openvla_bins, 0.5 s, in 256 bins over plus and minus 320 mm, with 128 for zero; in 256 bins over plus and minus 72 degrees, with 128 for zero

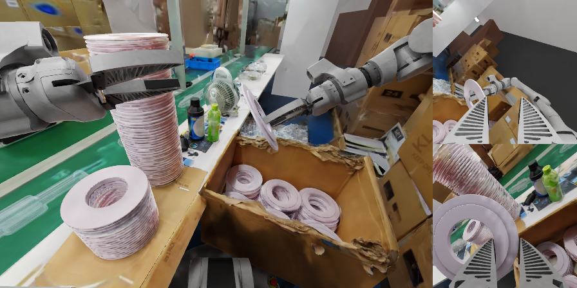R 166 -69 534, -84 40 37, 45 12 89, 51. L -72 -114 281, 92 -28 28, 25 -15 -96, 65. Base. Camera 543, 2 -81 -59

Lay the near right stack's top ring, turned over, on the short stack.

101 104 97 124 110 143 85 139 106 118 120 140 105 139 128 128 128
